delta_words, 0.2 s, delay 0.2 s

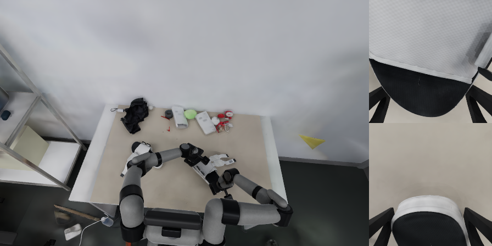R 250 1234 364, 4 100 8, -92 7 -39, 80. L 101 1229 540, 12 99 -9, -59 0 -81, 85. Camera 1292, 2 82 57, 100 -3 0

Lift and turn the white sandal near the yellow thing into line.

R right 13 up 4 away 15 tipaway 1 ccw 11 tipleft 1 close 30 L right 2 up 3 near 28 tipnear 1 ccw 10 tipright 1 close 7
